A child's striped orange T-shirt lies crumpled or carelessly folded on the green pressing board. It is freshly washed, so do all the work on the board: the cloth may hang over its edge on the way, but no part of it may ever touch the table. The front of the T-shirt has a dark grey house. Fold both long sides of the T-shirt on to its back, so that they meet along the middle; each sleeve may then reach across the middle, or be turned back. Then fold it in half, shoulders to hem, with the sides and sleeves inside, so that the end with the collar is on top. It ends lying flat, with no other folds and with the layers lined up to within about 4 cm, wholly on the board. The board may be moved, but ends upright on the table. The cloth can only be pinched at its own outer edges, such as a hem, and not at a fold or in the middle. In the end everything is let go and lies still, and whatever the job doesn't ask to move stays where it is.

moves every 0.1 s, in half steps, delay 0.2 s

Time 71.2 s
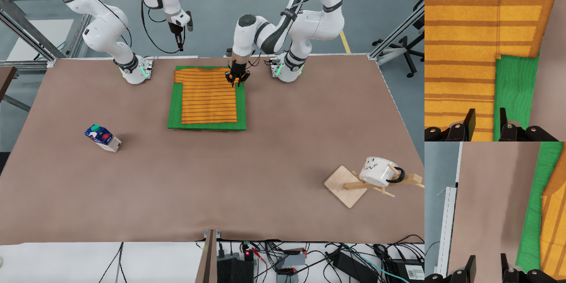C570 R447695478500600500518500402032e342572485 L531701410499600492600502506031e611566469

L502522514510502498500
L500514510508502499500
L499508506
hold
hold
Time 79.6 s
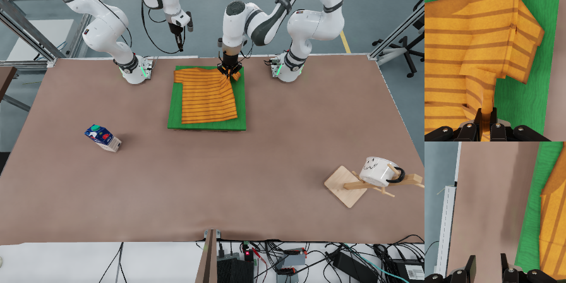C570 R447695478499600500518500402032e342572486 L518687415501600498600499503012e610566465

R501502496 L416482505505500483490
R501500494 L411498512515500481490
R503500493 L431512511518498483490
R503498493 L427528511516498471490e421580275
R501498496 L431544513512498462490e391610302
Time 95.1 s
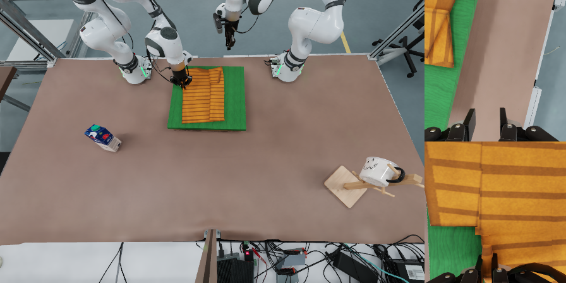C570 R452712417499600500600501500012e376564454 L522694478495600499477500597031e632579502

R523390503
R521398507
R536398513501496494490
R547400517501496496490
R545412519503496495490
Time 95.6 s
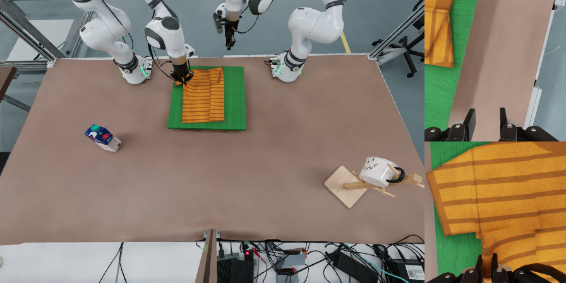C570 R456699414498600499600502499012e372564458 L522694478495600499477500597031e632579502

R562420519504498497490
R574426519502498502490
R568440520
R580460518502498510490
R587480513503498518490
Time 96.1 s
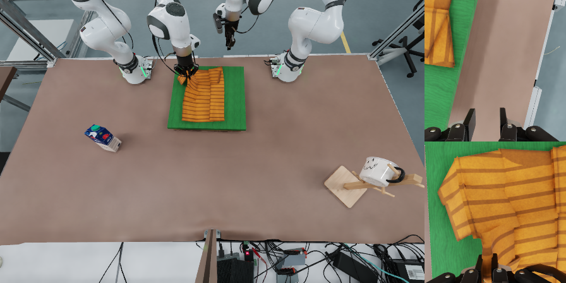C570 R466688415498600499600502500012e373564458 L522694478495600499477500597031e632579502

R576490508503500518490
R582512508504500528490
R582528504504500536490
R576546505505500544490
R574560509505500548490
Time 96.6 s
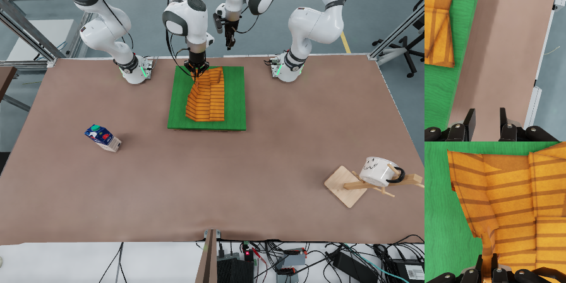C570 R476688416484599498599516500012e386568447 L522694478495600499477500597031e632579502

R566570510505500548490
R558574511503500548490
R548558511502500538490
R542546510502500528490
R532530511502498514490
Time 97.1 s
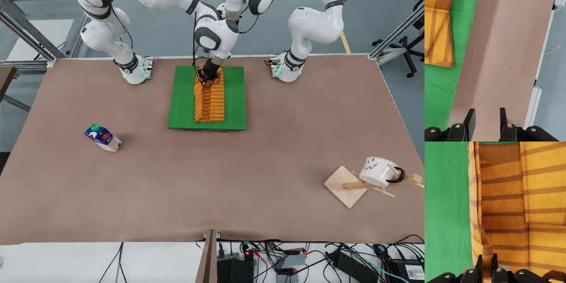C570 R485701415456590500590544500012e408582431 L522694478495600499477500597031e632579502

R526520510
R518508509500498500520
R514500510500498498520
R512498510500496498520
R510494513498496498510
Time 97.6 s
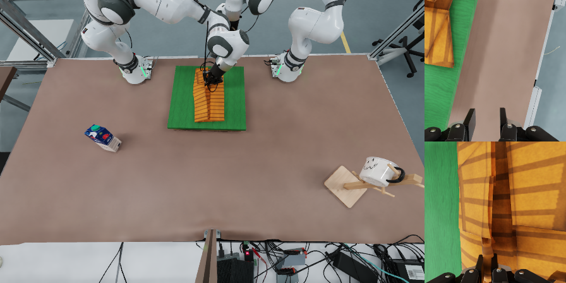C570 R487706415450586501586550499021e417591427 L522694478495600499477500597031e632579502

R508488511
R507482507
R502484502
R497486496
R491488495
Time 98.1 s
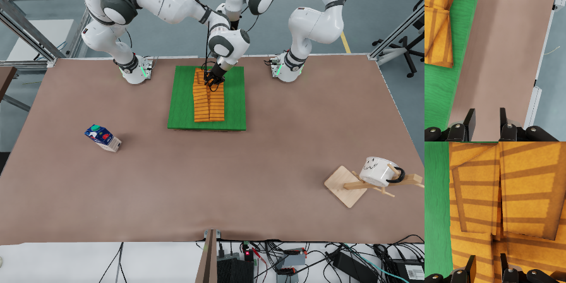C570 R490706417451587500587549501032e418591428 L522694478495600499477500597031e632579502

R490490498
R490492500
R496480503
R503468504
R509444509502502498500
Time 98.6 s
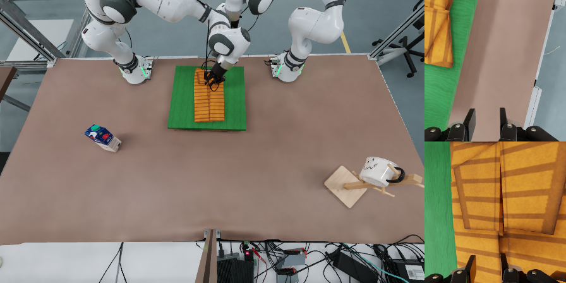C570 R489705416450587499587550500032e417590429 L522694478495600499477500597031e632579502

R518424511499506496500
R512432524496516486500
R504450536493526479500
R487476545490534473500
R471496547487538470500
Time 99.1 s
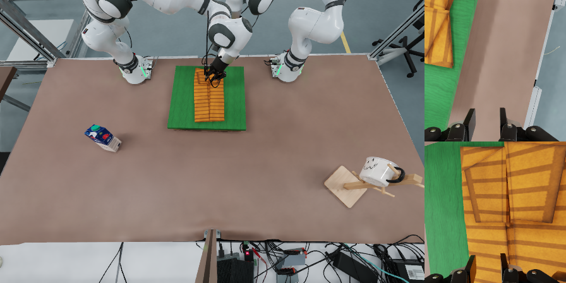C570 R491693416454589498589546493032e413585431 L522694478495600499477500597031e632579502

R457508547489542467500
R450508546489544465500
R448506544491546465500
R448504542491546465500
R450502542491546465500
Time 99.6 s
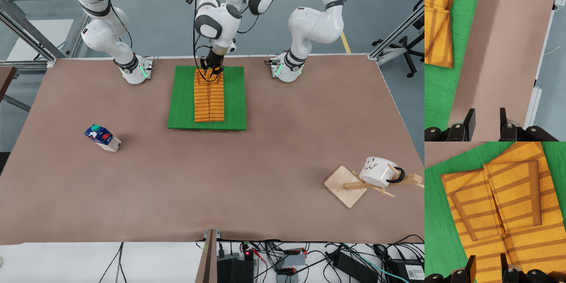C570 R489693424472596500591527468032e401575439 L522694478495600499477500597031e632579502

R452502542493546465500
R454502542495548464500
R455502539497548466500
R455502537497548466500
R457500535499548466500
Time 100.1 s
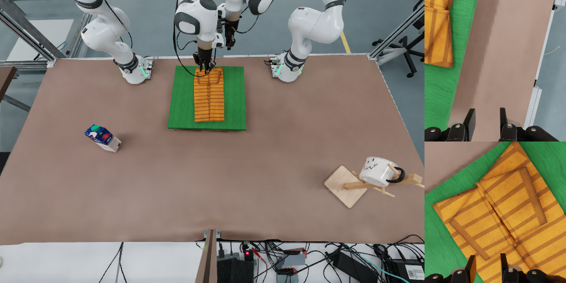C570 R483693431492600501582507443032e386567449 L522694478495600499477500597031e632579502

R459500535499548466500 L498502500
R461498534499548466500
R469502535499550470500 L487508484497500509500
R476504538500552474500 L479512469497500517500
R485508537503550477500 L463522447494500529500
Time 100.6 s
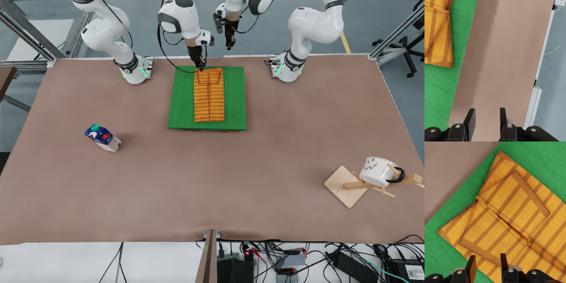C570 R477694438512599501562493422032e374564459 L522694477494600498477500597031e632579502

R494510537503550479500 L455530434494502537500
R498508529503540483500 L463530443495504533500
R500508528504538485500 L460534439495504533500
R502508528504538485500 L454536440497504535500
R504506524504536487500 L456534450501504530500
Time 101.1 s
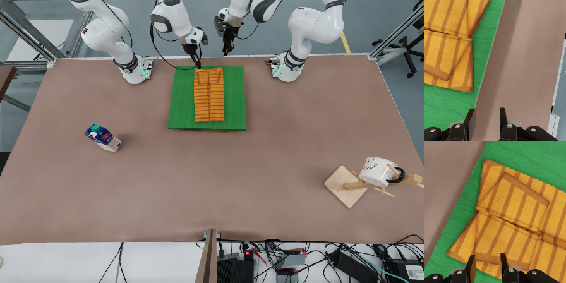C570 R476697444523597498537490408032e369564465 L516696466474596491476503597031e630578501

R502508528506540485500 L461538455504504526500
R502510526506540485500 L464534465507504521500
R501508520504534485500 L468530479509504517500
R501510522506536485500 L477524495512502510500
R503510520508538485500 L483516507513502506500
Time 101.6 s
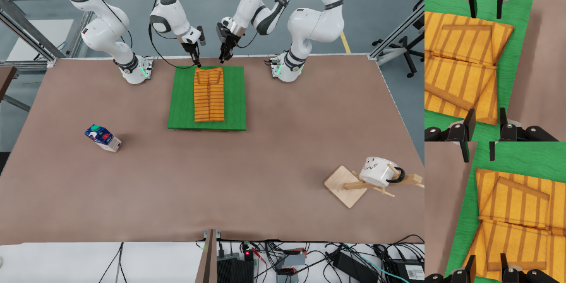C570 R477699449529595496515491401032e369564467 L510700455457589484478506597031e620573493

R504510516506536487500 L485508510513502504500
R504512516506532489500 L486502512509502505500
R506512513506528489500 L486498512507502505500
R506510513506528489500 L487498510507502503500
R506512513508526489500 L487498510507500503500e484494474
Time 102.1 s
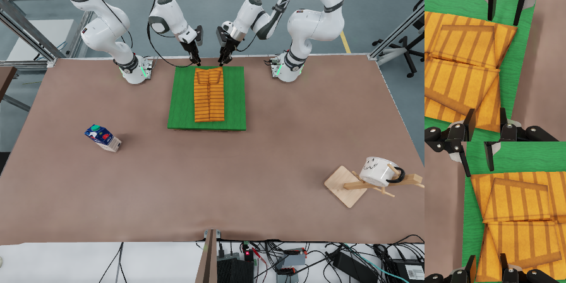C570 R477700453535593493495494400032e370565469 L509702454455588487478503597031e613569481

R506512515508522489500 L489500508507500503500
R506512515509520491500 L489498508507500503500
R506512511507516493500 L491500507e492496485
R507510509505510495500 L495500505e495498493
R507508505503506495500 L497500505
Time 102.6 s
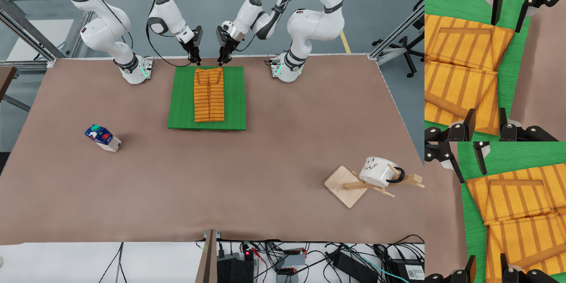C570 R477701455539592491483498402032e370565470 L508702455454588489478501598031e611568479

R507506505504504497500
R507506505504504497500
R507506505504504497500
R507506505 L504500497
R505504505 L503500495
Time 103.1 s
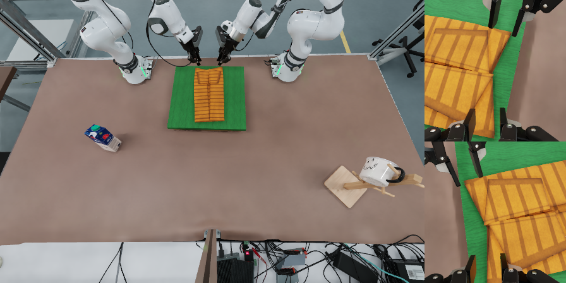C570 R477701455539591491481498402032e371565470 L507702456453588491478499598031e610568477

R503502504 L501500496
L501500496
R504498501 L501500496
R504496501 L501500496
R504496501 L501500496
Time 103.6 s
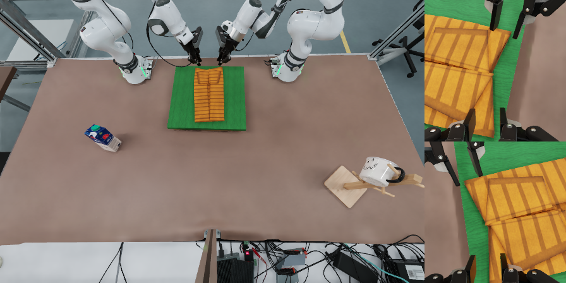C570 R478702456540591491480500402032e373565470 L507702456454588491478499598031e610568477

R504496499 L501498496
R502496500 L501498496
L501498496
hold
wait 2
L501500504
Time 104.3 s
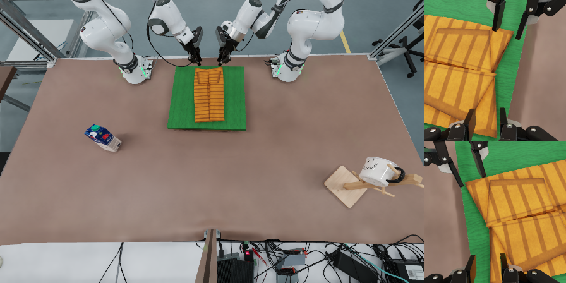C570 R478702456540591491480500402032e373565470 L507702455454588489478500598031e611568479

hold
hold
hold
hold
hold
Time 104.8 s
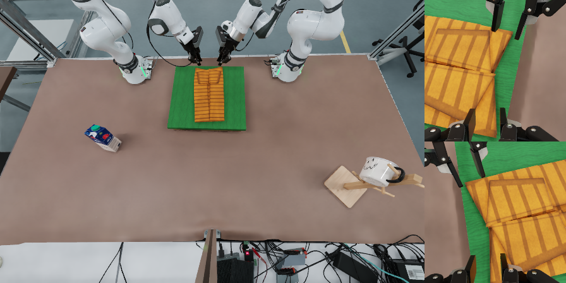C570 R478702456540591491479500402032e373565470 L507702455454588490479500598031e611568479

hold
hold
hold
hold
hold
hold
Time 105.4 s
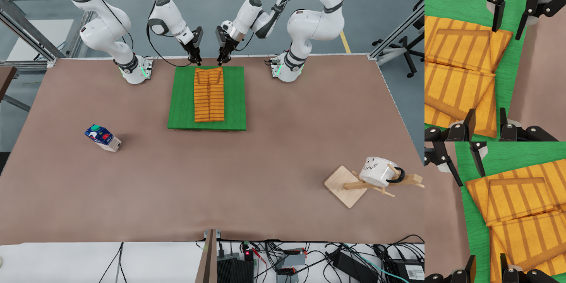C570 R478702456540591492479500402032e373565469 L507702455454588490478500598031e610569479

hold
R495504497499498494500 L494510503
R491512495496498488500 L488518502500498500500
R489524494496496484500 L484526500e449504471
R483538497498496486500 L479526497e438502455
R482546499500498490500 L473518498505498503500
R488540500503498493500 L469502499507500505500
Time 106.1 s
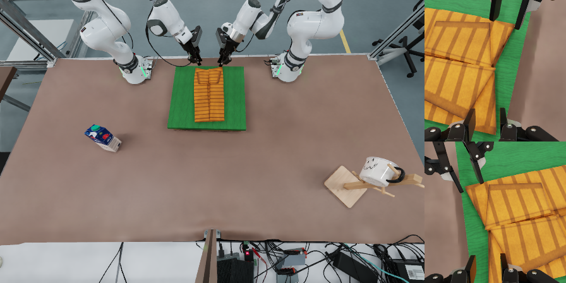C570 R477702455545589489481498402032e374565469 L509708455456589486476503597031e606570479

R496532503503500495500 L468488503507502507500
R503526504506500497500 L468482505505504509500
R503524508505500495500 L471484509505504509500
R507516507505500495500 L477484508505504507500
R510510511507500493500 L486488502505502505500
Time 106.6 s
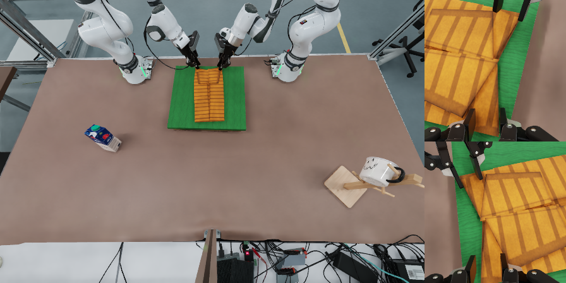C570 R475709453545588488482496402032e381566467 L506712455457589486475503597031e598571475

R510506513507502493500 L496490503505504505500
R509500517507502493500 L499488504503504504500
R509496517507502493500 L503488504e512490476
R509492517507502491500 L500484502
R509492519507500491500 L499484504503504504500
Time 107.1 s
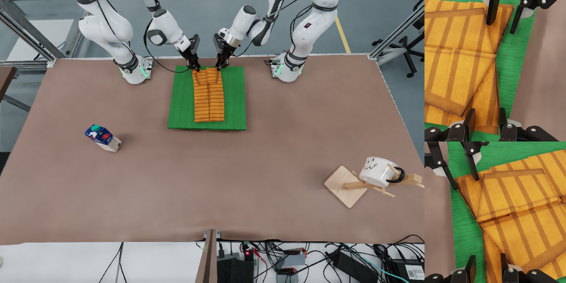C570 R475712452544589489482496402032e385567467 L505713455456589487475501597031e595571471

R509490517505502491500 L499484504503504504500
R508490515505502491500 L499484504
R506492513505502493500 L496484501
R502496512505500495500 L494484499
R501498506 L492486499
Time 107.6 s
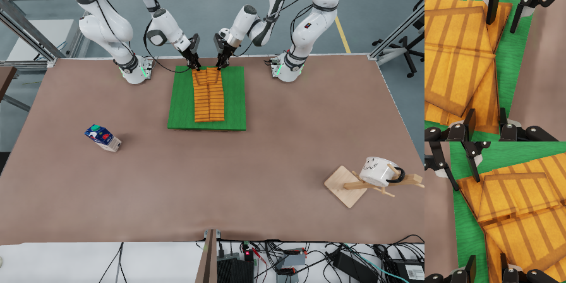C570 R476711454547588490482498402032e385567467 L506712455456589488476501597031e596570470

R500500502502500500491 L492490499501500504491
R500500502502500500491 L494496501500500502491
R501498504502500500492 L498500498500500500492
R501498504
hold
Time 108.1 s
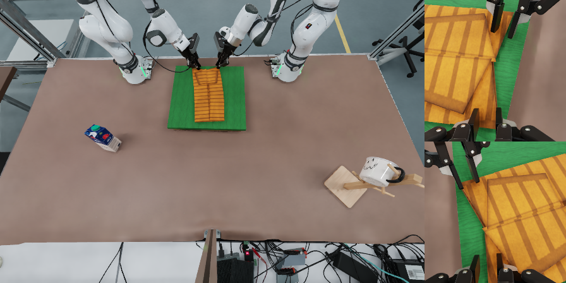C570 R476711454548587490481499402022e386567466 L505710455454588489476499597022e597569467

hold
hold
hold
hold
hold
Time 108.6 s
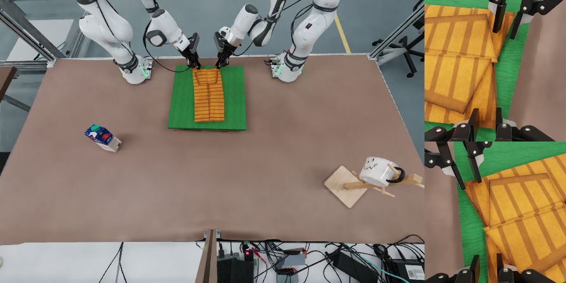C570 R476710455548587491481500402023e386567466 L505710455454588489476499597023e597569467

R500500498498500500477 L498502500498500500477
R500500500498500500477 L498502502498500500477
R500502500498500500478 L498502502498500500478
R500502498498500500489 L498502502498500500488
R499502496498500500489 L500504500498500500488
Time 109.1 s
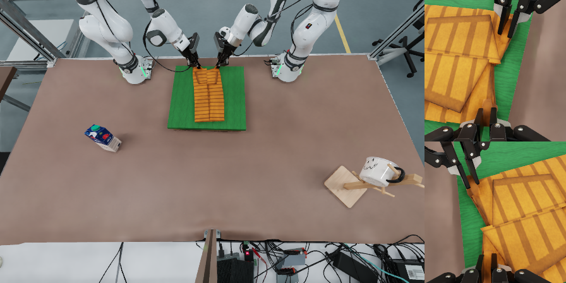C570 R476710455548587491481500402011e385567465 L505710455454588489477499597012e597569467

R499502496498500500489 L500504498498500500488
L500504498
L500504498
R499502496 L500504498
R499502496 L499504496
R499500494 L499504496
R501500494 L499504494
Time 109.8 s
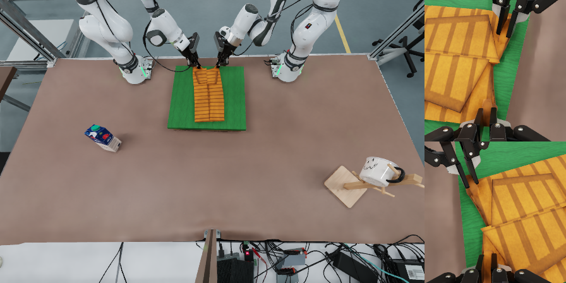C570 R476710455548587491481500402011e385567466 L505710456454588489477500597012e597569468

R501500496 L499502494
R501500496 L497500496
hold
hold
hold
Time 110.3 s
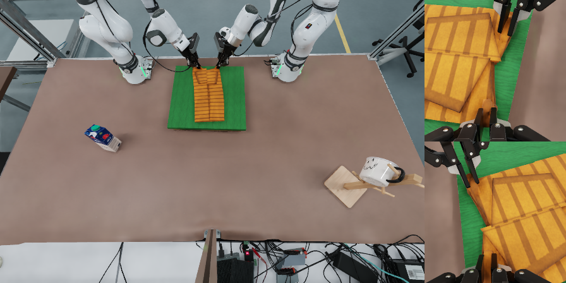C570 R476710455548587491481500402011e386567466 L505711455454588489477501597012e597570468

hold
hold
hold
hold
hold
hold
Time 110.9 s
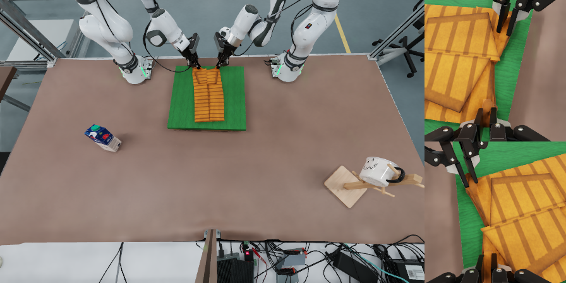C570 R476711455548587490481499402011e386567466 L505711455454588489477500597012e597570468

hold
R502486500501498506490 L498486500501502494490
R500472498502496510490 L496468501503504491490
R501474504504496512490e457486480 L501476504502504490490
R498446512509490521490e404482507 L501444508505510481490e604506624
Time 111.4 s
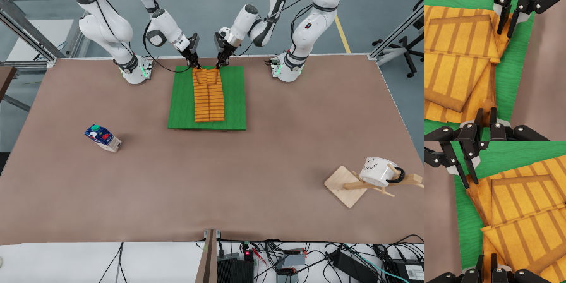C570 R476709452548587488481497402011e384567467 L505710453455588488476501597012e598569470

R494422515513486532490e368486535 L501414504506514473490e630516648
R492392499515482534490e342492553 L500378484506518473490e646520649
R496356486517480534490e327500569 L497338468504520473490e654524644
R499360496516484522490e344502565 L495342470503518479490e640522622
R496382511514488512490e376506551 L501356480502514486490e622520598
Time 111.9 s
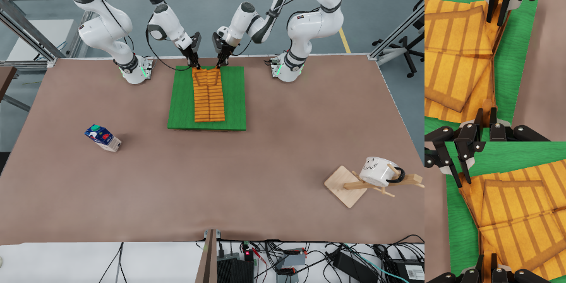C570 R476703448537592490485496401011e374566469 L505707452463593494480498598012e607569478

R486398500517490507490 L512350472508510489490e610514570
R475418480524492509490 L522360462515508492490
R476422451534494511490 L530386445523504492490
R484414434542494510490 L534408430531506493490
R490416425546494507490 L532426418537508492490
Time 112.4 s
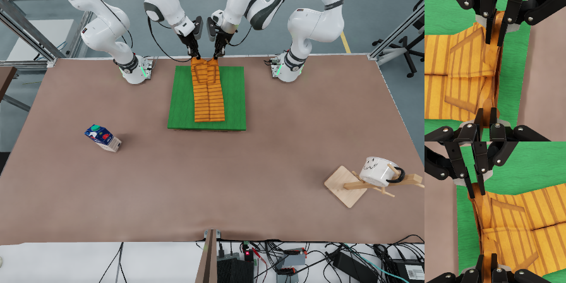C570 R477679442534594499490502401011e355566476 L502678444466594501485493599012e621570487

R493424418548494507490 L527436413542508494490
R496444420546494507490 L522454418542508494490
R500462423546496507490 L512472423542510494490
R508482432542496508490 L506490434542510494490
R511500429544496507490 L502504435544510495490
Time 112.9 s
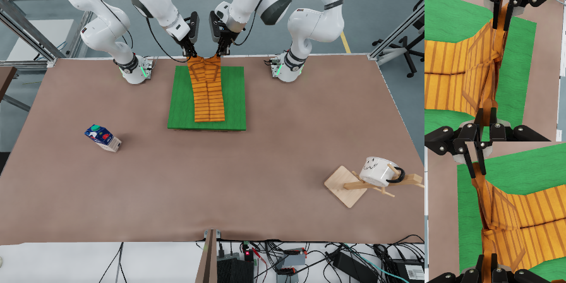C570 R475660425534592518491523403011e354566471 L506660425466592516483477596012e622568481

R513510425546494507490 L500512431546510495490
R512514423545494505490 L500518433544510497490
R512530419545496505490 L500532431544510497490
R513544415545498505490 L498544432546510499490
R513552425541498506490 L497552440544510499490
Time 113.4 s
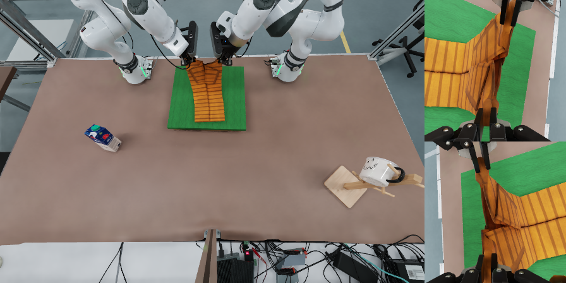C570 R475656410533587535491540409011e364564460 L507656409466588532482460590012e616565464

R512570433539498504490 L496570448542510500490
R511584440539498504490 L495584456541510502490
R509590450537498504490 L497588466537510502490
R507598450537498504490 L497594470537510502490
R506600448535498503490 L499596468537510502490
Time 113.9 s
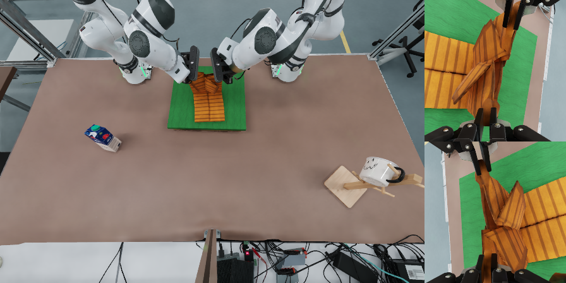C570 R476663396533581549489555417011e375566444 L507664394465581546481445582012e611566442

R505598453533498503490 L498594472535510503490
R504594445533496501490 L498590464533510503490
R503588439531494501490 L498586458533512503490
R502582435529494502490 L499578456531514503490
R503584429526492500490 L499578454529516506490
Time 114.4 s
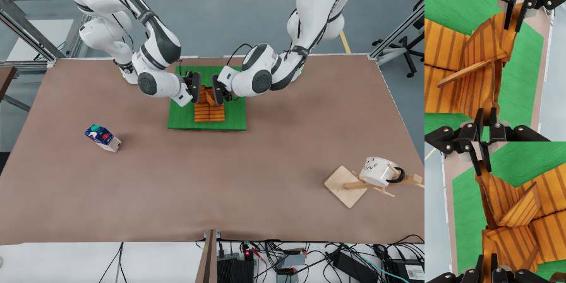C570 R477676386533574558488565425011e385572428 L507677383465575556480436574012e607573422

R503586431524492500490 L497578454527516506490
R501584439524490500490 L496576462525516506490
R500572458520492501490 L495562481521514507490
R497570468518490501490 L496558490519516507490
R494564475516490502490 L500554500517516507490
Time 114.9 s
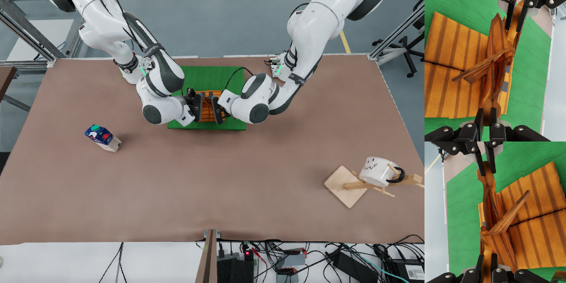C570 R478685373533569565490571430011e392581415 L507686370466571562482430570012e605583406

R491560479514488502490 L501552506517518507490
R487558482512488502490 L502550510517516507490
R486558486512488502490 L500548512517516505490
R482558491513490504490 L500544514515514506490
R479554497511490504490 L499538520515514506490
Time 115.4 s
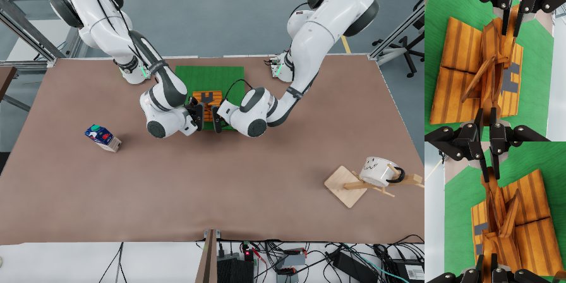C570 R480688367533566567494573432011e396588407 L508690364467569565486428568012e604590399

R480554499511490504490 L499538522515514506490
R478554499511490504490 L502538524515514506490
R477554497511488504490 L501540522513514506490
R476554500511488504490 L500540524513514506490
R476552504511490506490 L500538528513514506490
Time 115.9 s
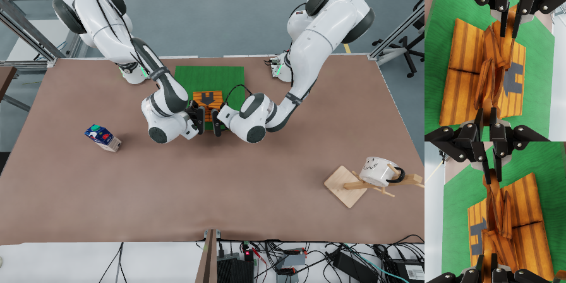C570 R480690365533565569496573432011e397591404 L508692362468568566488428568012e603593396

R477550508511492506490 L499534533513514504490
R477546510509492507490 L499532535513512504490
R476544512509492507490 L499530535513512504490
R476544512509492507490 L500530536513512504490
R479540509509494505490 L499530531511510504490
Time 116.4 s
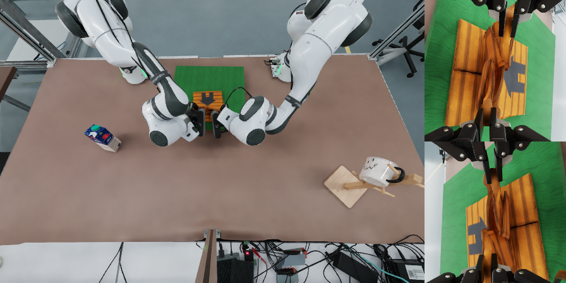C570 R480692364532564570497574433011e398594402 L508693361468567567489427567012e602595394

R486532504507496503490 L497522519509506503490
R494518501 L497510509
R498504500
R502494500 L500492498
R500490500 L500492500
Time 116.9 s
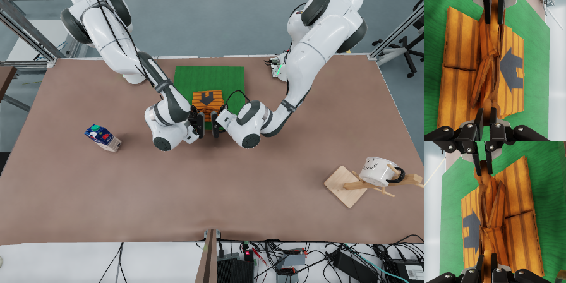C570 R477698365528562573497577436011e399597400 L507698365470562572494423564012e601599392

R500490502 L500492502
R499494504 L503494504
R497496507 L503496504
R497496507 L505496503
R497498507 L504496501
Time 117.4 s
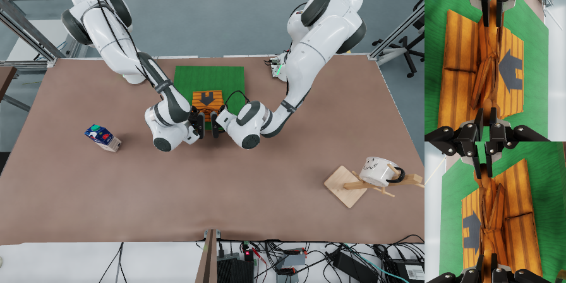C570 R478697364528562573498577436011e399597400 L507697365470562572494423564012e601599392

R497498507 L504496501
R497500507 L504498501
R497500507 L505498503
R499502506 L505498503
L505500503
L505502503
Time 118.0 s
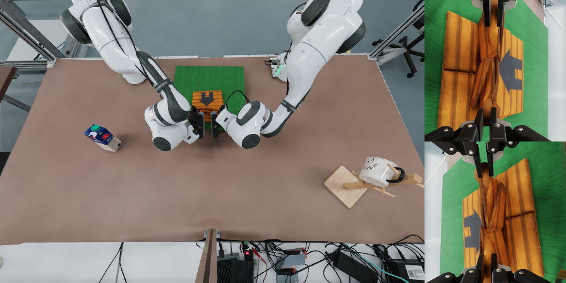C570 R477697365528562573498577436011e399597400 L507697365470563572494423564012e601599392

L505502503
R501502496 L504502501
R503502495
R501502496
hold
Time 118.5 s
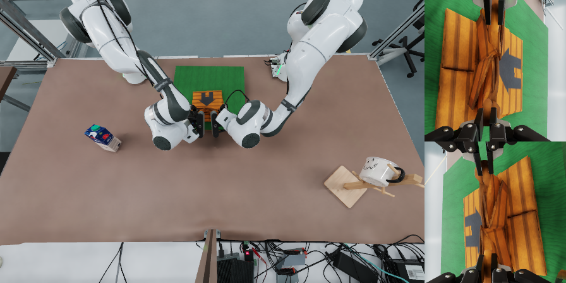C570 R477697365528562573497577436011e399596401 L507697366471563572494423564012e601598392

hold
hold
hold
hold
R500500500500500502521 L498502500500500500520
R500500500500500502521 L498502500500500500520
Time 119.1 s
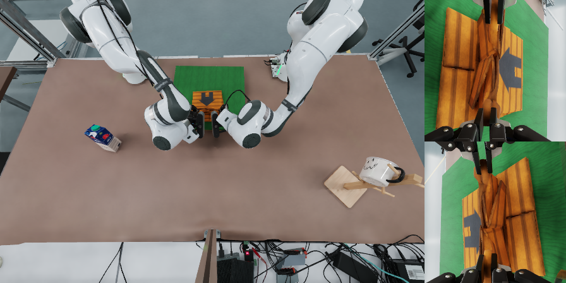C570 R477697365528562573497577436011e399596401 L508697365470563572493423564012e602598392

R500500500500500502521 L498502500500500500520
R500500500500500500510 L498500500500500500510
hold
hold
hold
